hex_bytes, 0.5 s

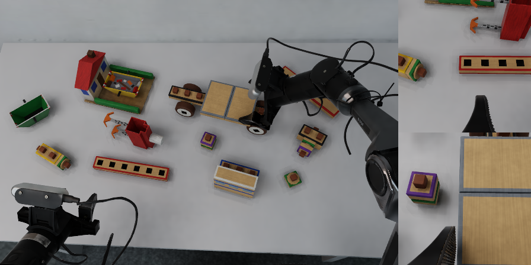R 78 753 424, -66 73 21, 28 -2 96, 99. L -277 677 175, 12 65 75, 98 2 -18, 56. Camera 849, -5 91 41, 100 6 0

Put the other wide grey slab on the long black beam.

93E8197AE88155871C68A8008008008008008006EA
